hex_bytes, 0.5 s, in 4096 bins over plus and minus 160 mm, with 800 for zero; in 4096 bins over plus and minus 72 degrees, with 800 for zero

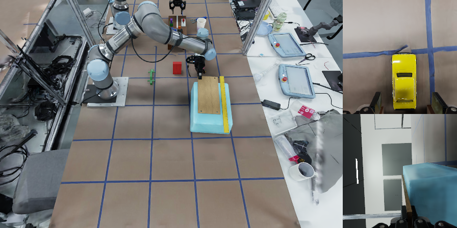R 177 890 772, -7 0 -100, 0 100 0, 7. L 43 918 1543, 0 100 0, 100 0 -6, 70. Camera 997, -1 87 49, 100 1 0

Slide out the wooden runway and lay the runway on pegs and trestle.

8006F2805800800800FFD800800800800800800338
